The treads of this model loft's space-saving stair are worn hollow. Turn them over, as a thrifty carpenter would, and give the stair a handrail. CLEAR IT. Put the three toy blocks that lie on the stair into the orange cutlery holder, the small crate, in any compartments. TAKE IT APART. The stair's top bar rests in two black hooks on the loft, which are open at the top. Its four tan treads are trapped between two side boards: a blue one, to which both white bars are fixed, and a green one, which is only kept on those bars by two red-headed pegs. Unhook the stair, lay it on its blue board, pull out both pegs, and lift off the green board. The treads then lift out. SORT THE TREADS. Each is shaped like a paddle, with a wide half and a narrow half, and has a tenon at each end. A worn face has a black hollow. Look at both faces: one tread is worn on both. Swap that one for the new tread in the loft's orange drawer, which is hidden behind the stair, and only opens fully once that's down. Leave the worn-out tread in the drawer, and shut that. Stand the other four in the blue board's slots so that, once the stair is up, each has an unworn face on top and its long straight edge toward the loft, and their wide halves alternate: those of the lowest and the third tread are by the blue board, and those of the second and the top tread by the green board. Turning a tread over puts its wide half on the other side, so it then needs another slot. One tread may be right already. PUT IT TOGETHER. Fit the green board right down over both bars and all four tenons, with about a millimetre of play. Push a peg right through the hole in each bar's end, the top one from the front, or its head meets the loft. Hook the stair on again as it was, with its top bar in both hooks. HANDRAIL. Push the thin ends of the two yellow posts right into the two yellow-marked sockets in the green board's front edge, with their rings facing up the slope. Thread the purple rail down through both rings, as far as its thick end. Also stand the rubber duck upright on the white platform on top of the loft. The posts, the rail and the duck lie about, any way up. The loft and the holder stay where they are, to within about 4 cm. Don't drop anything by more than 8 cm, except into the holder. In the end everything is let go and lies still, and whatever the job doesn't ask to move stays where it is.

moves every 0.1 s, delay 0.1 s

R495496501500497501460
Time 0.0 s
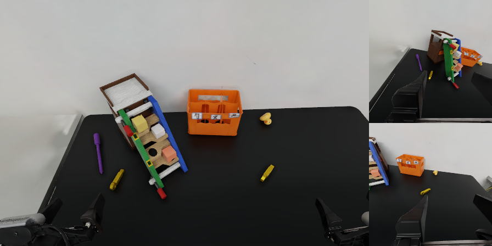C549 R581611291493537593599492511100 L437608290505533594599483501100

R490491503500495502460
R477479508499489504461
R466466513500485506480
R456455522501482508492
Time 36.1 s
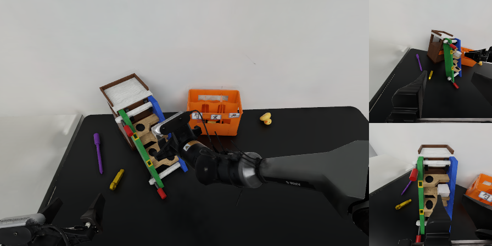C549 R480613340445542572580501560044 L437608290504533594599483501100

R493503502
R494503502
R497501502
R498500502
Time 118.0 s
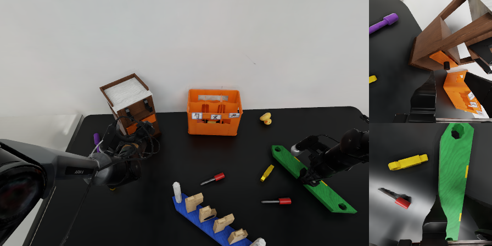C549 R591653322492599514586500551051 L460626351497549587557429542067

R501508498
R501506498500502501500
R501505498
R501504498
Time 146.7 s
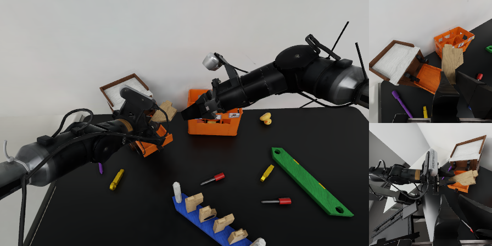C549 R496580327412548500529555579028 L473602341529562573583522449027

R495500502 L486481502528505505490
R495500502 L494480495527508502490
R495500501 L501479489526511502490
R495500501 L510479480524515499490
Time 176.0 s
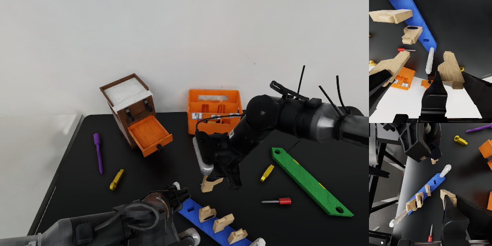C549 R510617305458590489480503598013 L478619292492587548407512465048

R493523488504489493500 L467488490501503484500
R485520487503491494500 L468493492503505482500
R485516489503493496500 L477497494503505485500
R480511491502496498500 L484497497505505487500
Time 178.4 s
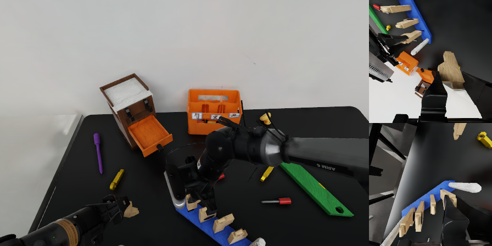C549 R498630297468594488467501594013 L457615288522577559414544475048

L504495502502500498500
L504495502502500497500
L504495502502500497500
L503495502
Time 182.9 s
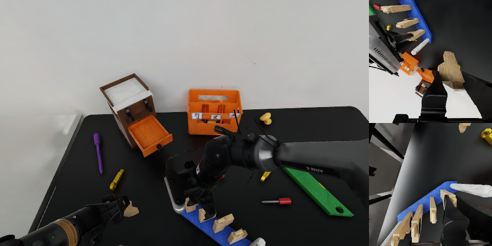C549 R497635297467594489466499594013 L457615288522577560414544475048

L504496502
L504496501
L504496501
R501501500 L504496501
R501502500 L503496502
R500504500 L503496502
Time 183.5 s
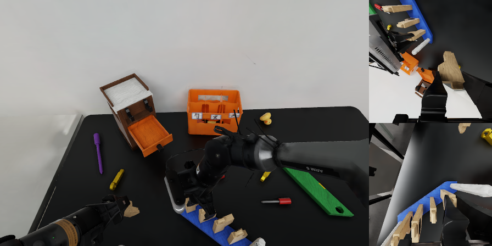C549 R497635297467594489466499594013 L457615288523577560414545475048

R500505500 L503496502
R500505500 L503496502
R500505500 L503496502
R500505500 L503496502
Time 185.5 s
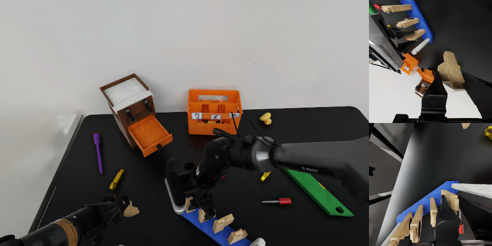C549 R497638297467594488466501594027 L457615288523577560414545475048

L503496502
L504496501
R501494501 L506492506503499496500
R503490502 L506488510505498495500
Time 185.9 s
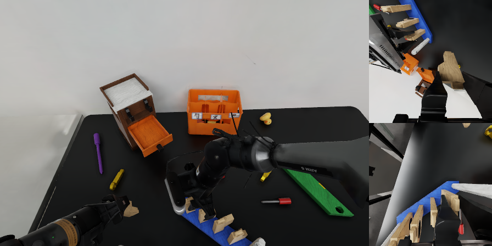C549 R497638297468594488466501594028 L457615288522577560414545475048

R508478502500501501500 L510478520510497491500
R513467503500502502500 L514468529515496489500
R521457503498506504500 L520459534518496485500
R528453501496510506500 L524452536519497482500
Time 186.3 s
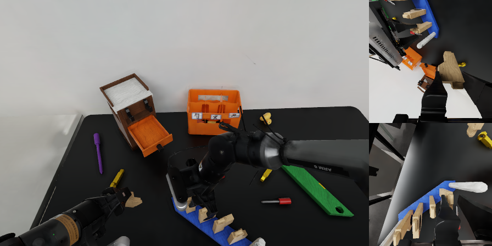C549 R498631297465593489467499594028 L459610293525570567418552476048

R532452496493513509500 L530449531518501480500
R533450493492516512500 L534449526517504479500
R532451489492516515500 L537449520515507478500
R531452486493516516500 L539449516514509478500
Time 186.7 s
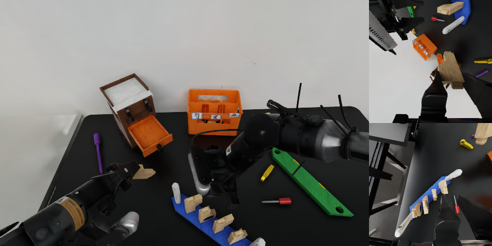C549 R508616297454588490482502598028 L467597302536551578430570487048

R529454483494515517500 L539448512513510477500
R527455482495515517500 L538448509512511477500
R524458480496514518500 L538449504510513478500
R522459478497513519500 L538451499509515478500
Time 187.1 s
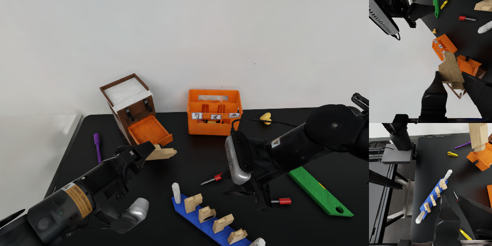C549 R518602293437577496501505600028 L478584306553532579446584503048

R520462476498512519500 L538458492505518481500
R519463475499512519500 L538463486503520482500
R516466475501511520500 L536471481498521485500
R514468474502511520500 L535477477496522487500
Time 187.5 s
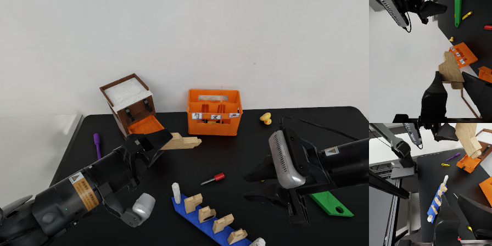C549 R525590287422563507516508598028 L489574304571517568463592515048

R511471474503510521500 L531484473492522489500
R509473474504510520500 L529489471491523492500
R503479478505508518500 L524494470488522494500
R498484482505506515500 L521497470488521496500
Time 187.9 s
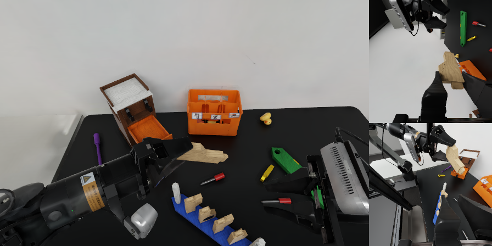C549 R529581279413544521527509596028 L499572296586515549475596514048

R497489488504503510500 L514496478491515497500
R497493495502502505500 L512499482492511498500
R497496499502501503500 L511500486492509498500
R496497499 L511500487492508498500
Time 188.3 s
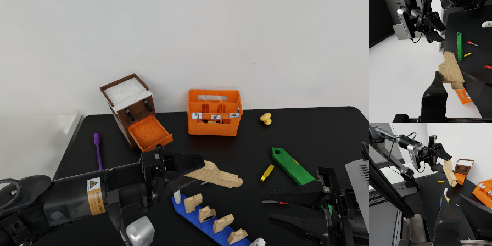C549 R529578275409534526530508595028 L503574289592519533477597507048

R497498499 L511499488494508498500
R497497499 L509497489495506498500
R498497499 L508497491496505497500
R499497498 L508497492496504497500
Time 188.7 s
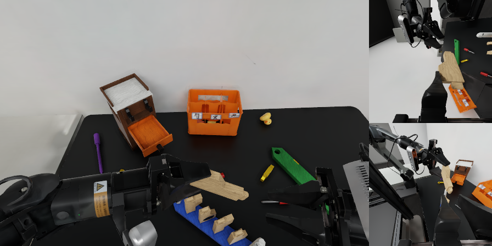C549 R528578275409533526530508595028 L505576286594522526477597502048

R499497499 L509498493496504497500
R499497498 L509499493496504497500
R499497498 L507498495497503497500
R499497499 L505496496498502497500
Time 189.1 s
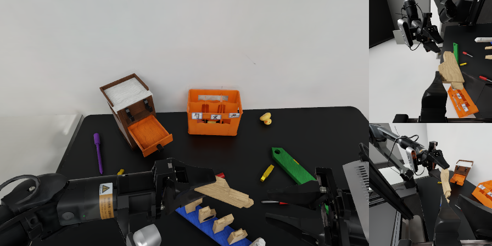C549 R528578275409533526530507595028 L507577284595522522477597500048

R499498499 L503495497498502497500
R499497498 L503495497498501497500
R499497498 L503495498498501497500
R500498498 L502495498499501497500
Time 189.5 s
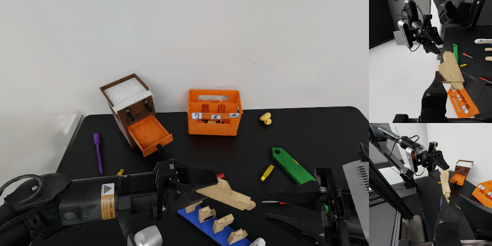C549 R528578275409533526530507595028 L508577284595522521477597500048

R500498499 L502495499499501497500
R499498498 L502495499499501497500
R500497499 L502495499498500497500
R500497499 L502495499498500497500
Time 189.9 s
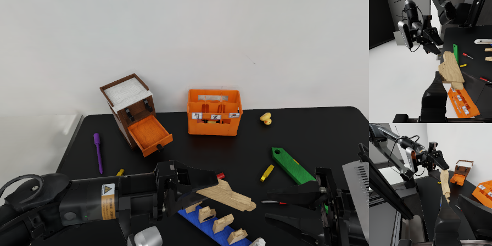C549 R528578275409533526530507595028 L508577283595522521477597500048

R499497498 L502495499499500497500
R500497499 L502495499
R500497499 L502495499
R499497498 L502495500
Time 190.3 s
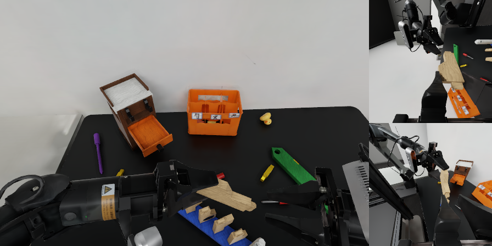C549 R528578276409533526530507595028 L508577283595522521478597500048

R500497499 L502495500
R500497499 L501496500
R499497498 L501496499
R500497499 L501496499
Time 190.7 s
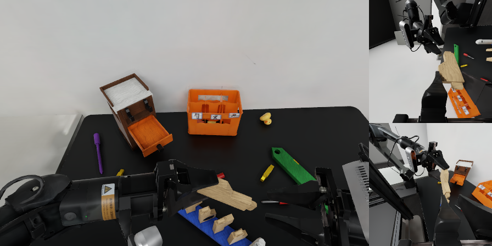C549 R528578276409533527530507595028 L508577284595521521478598499048

R500497499 L501496499
R499497498 L501496499
R500497499 L501496499
R500497499 L501496499
R499497498 L501497499
R500497499 L501497499
R500497499 L501498499
R499497498 L501498499
R499497499
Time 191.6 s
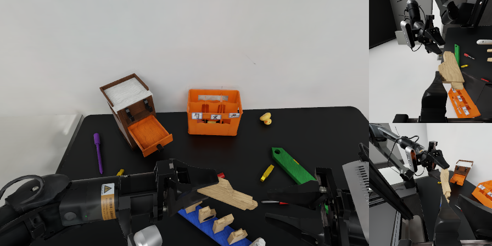C549 R528578276409533527530507595028 L508577283596520521479598499048

R500497499
R500497498
R499497498
R499497499
R497498500
R495499500
R490502503
R487504506500501502500
R490503506
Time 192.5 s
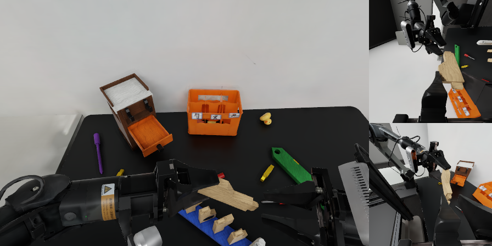C549 R526579276409532526530507595028 L508576283596520520480598499048

R491503505
R490502504
R490502502
R491502503
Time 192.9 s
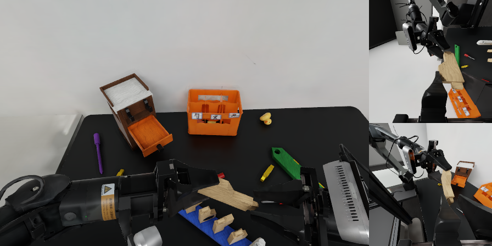C549 R523580277409531527531508595028 L508576283596520520480598499048

R492502503
R491503503
R493502502
R494501501
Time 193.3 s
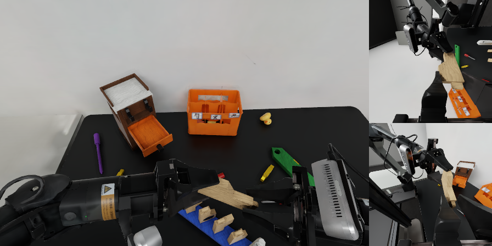C549 R520581278409530528531508595028 L508576283596520520480598499048

R495500501
R496500500
R497500500
R498499499
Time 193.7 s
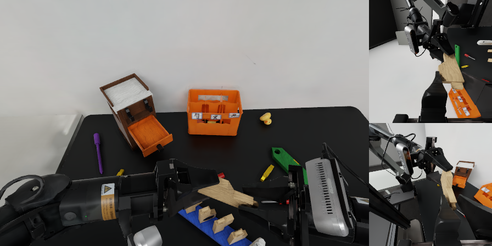C549 R519581279409531528532508594028 L508576283596520520480598499048

R499499499
R499499499
R499499498
R498499498
R498499498
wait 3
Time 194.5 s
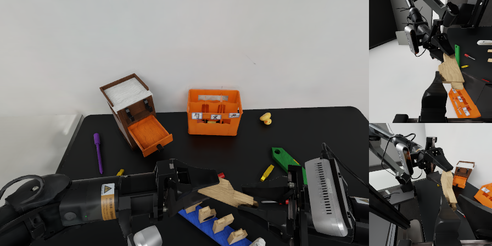C549 R519581279409530528532507594028 L508576283596520520480598499048

hold
R499499499499499500495
R499499499500499500495
R499499499500499500490
R499498499500499500490
R499498499500499500490
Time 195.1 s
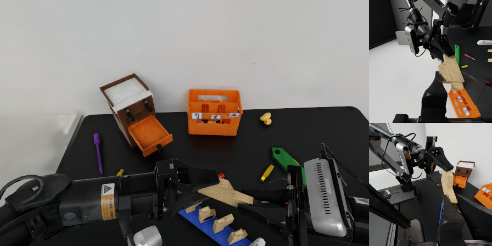C549 R519582279409531528532508594018 L508576283596520520480598499048

R499498499500499500492
R500498499500499500493
R500498499500499500495
R499498499500499500495
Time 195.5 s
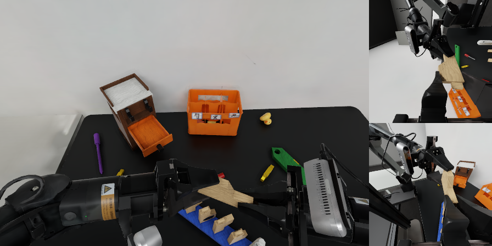C549 R519582279409531528532508595013 L508576283596520520480598499048

R499498499500499500505
R500498499
R500498499
R499498499
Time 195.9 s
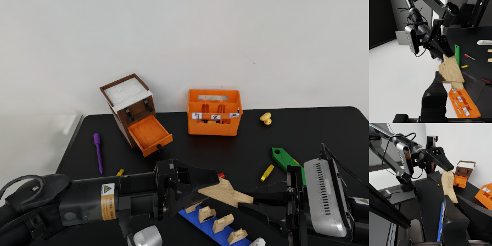C549 R519582279409531528532508595013 L508576283596520520480598499048

R499498499
R500498499
R500498499
R499498499
R499498499
R500498499
R500498499
R499498499
R499498499
R500498499 L500500500500500500516
R500498499 L500500500500500500516
R499498499 L500500500499500500510
R499498499
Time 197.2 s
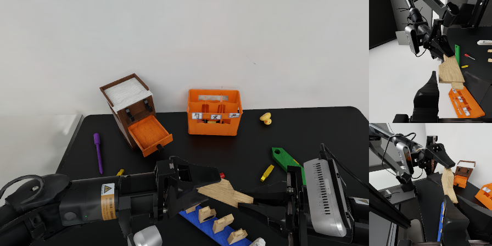C549 R519582279409531528532508595013 L508576283596520520480598499062

R499498499
R500498499
R500497499 L494500499
R500497499 L488499498
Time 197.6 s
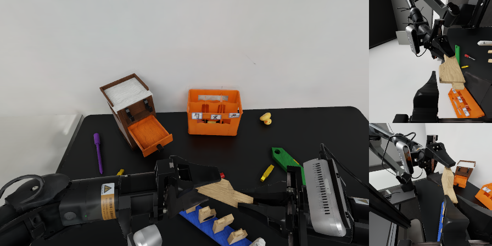C549 R519582279409531528532508595013 L508576283596520520480598498063

R501495498497500501500 L480495503502498501500
R502492496494500501500 L475493507504496501500
R504489494490501501500 L483493520505492501500
R506487493487502501500 L493491531507489501500
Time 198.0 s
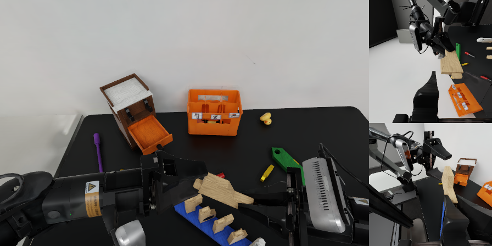C549 R519582278409533527533514594013 L503574285595519524481598499063

R506487494488502501500 L500492532507489501500
R508488495488503501500 L503495540506485503500
R510489495488504500500 L506499544505483504500
R511490496488505499500 L506502544504483505500
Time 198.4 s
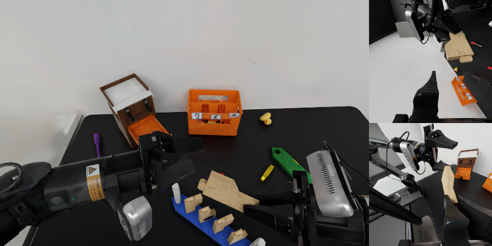C549 R521581277410537524536529589013 L503570295592517535481598503063

R513492497487507498500 L506506545503482507500
R515494499486509497500 L506510546502482509500
R513495500489508498500 L505511537501485509500
R513499502487510498500 L505518534499485511500
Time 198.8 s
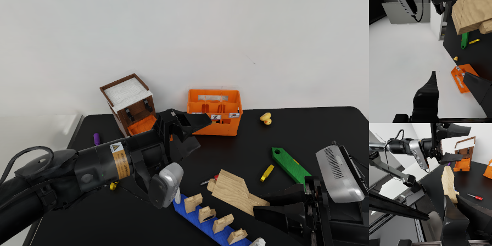C549 R524580276413543524543542580013 L506571308583521551474597502063

R513503505485511497500 L507524532498485514500
R512506507483513497500 L508531529495485518500
R511509508481513498500 L507537524494485521500
R510512509481514498500 L505539517493486522500
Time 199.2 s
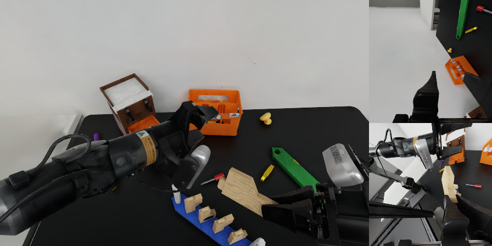C549 R528582276417550526553554565013 L510578318571534562461592493063

R510514510480514498500 L504539512493487522500
R510514510481515498500 L502539505493488522500
R511513510481515497500 L501538500492489522500
R512513509481516497500 L499538493492491523500
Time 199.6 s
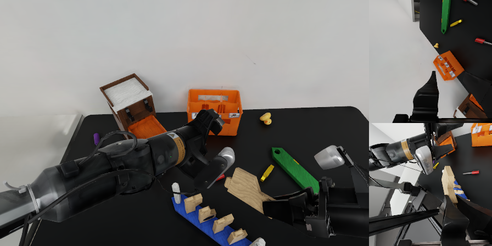C549 R531587279422557526562566542013 L513590321553554566443580480063

R512513509481516497500 L498538488491493524500
R513513509482517498500 L497537482490496524500
R513513509482517498500 L496536478490498524500
R514513508483517497500 L494534473489500524500
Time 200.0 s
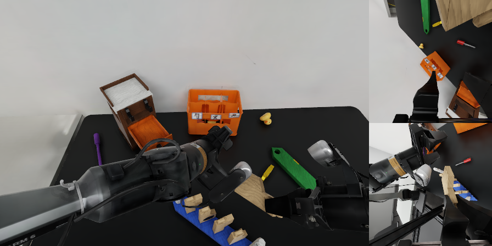C549 R534592281428565525569571515013 L514602316534571562429562468063

R514513507482517497500 L493532469489501524500
R515513507483517497500 L492530466488502524500
R515513507483518497500 L491528464488503524500
R513510506486515497500 L491522469490503521500
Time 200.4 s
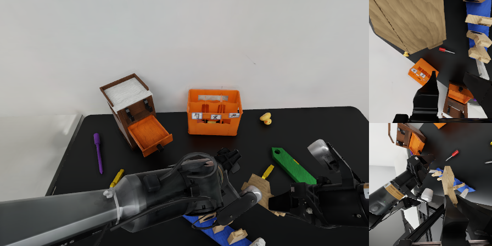C549 R538598282434572523571569487013 L514611306516584551417540462063

R511507505489513497500 L490516474492503517500
R508503504494508498500 L491510483495503512500
R506500504497506498500 L492506490497502509500
R505499504499503498500 L493504495498502507500
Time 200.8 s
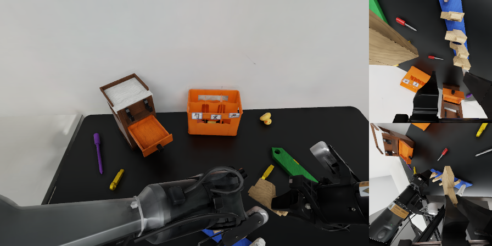C549 R540601283439576522569565469013 L513616298506590543411524460063

R505499504499502498500 L493503496499502506500
R504498503 L494502497499502505500
R503498503500502499500 L494502497499502505500
R503498503 L494502497500502505500
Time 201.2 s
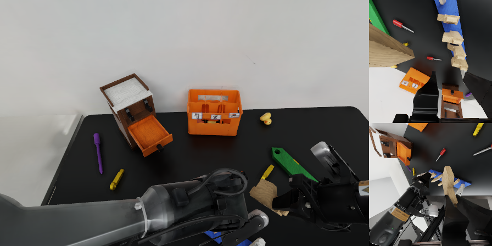C549 R541601283440577522569564466013 L513617297504591542411522461063

R503498504 L494502498500501505500
R503498504 L494502498500501505500
R503498504 L494502499500501505500
R504498504500501499500 L494502498500501505500
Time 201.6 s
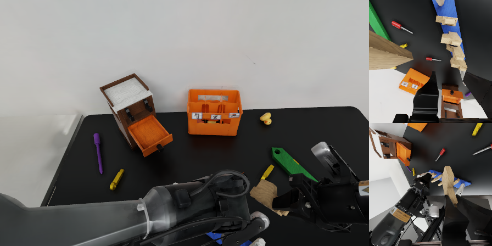C549 R541601283440577522569564465013 L513617296503591541410520461063

R504498504 L494502498499502505500
R504499503500502498500 L494503497499502505500
R503498503500502498500 L493503496499502505500
R507502504495507498500 L491508486496503510500
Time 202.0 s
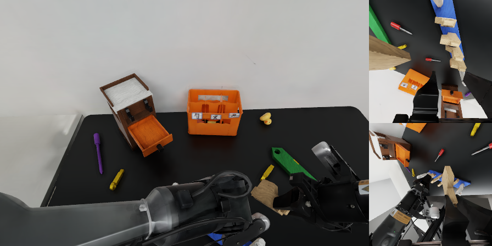C549 R542602284441578522569563463013 L513617295502591541410519461063

R510505505492511498500 L490512479493504514500
R510505504492511498500 L490513478493504514500
R511506504491512497500 L489515485495504511500
R512506503491512496500 L490515492496503509500
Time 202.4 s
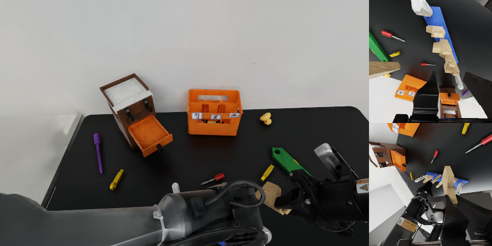C549 R543604284444580521565558451013 L512621290495594535408509463063

R512506503491512496500 L490515496497503508500
R510503504494509497500 L490513497498503507500
R509503504495508498500 L490510499499502506500
R509503504495509498500 L491509500500502505500
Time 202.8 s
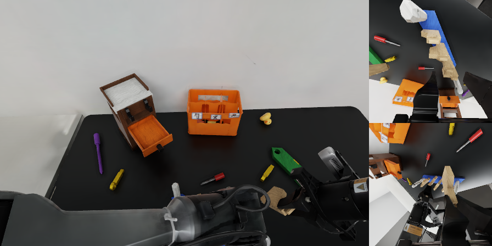C549 R546606284448583519560551439013 L512624288491594532407504464063

R510503503494510497500 L491509501500502504500
R510504502494509497500 L492509502500502504500
R510504502494508497500 L492507502500502503500
R510503503495507497500 L493505502500502503500
